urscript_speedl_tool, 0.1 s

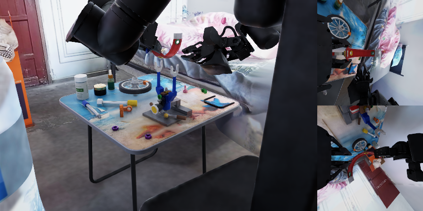R 105 260 1088, -83 22 51, 18 -77 62, 17. L -18 230 1052, 57 52 64, 79 -12 -60, 41. Camera 461, 0 40 92, 100 0 0

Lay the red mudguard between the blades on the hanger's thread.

speedl(in_tool([0.000, 0.000, 0.000, 0.00, 0.00, 0.00]), a=5) # right
rq_move(210) # right
speedl(in_tool([-0.006, 0.033, -0.037, -0.03, 0.18, 0.05]), a=5) # left
rq_move(255) # left
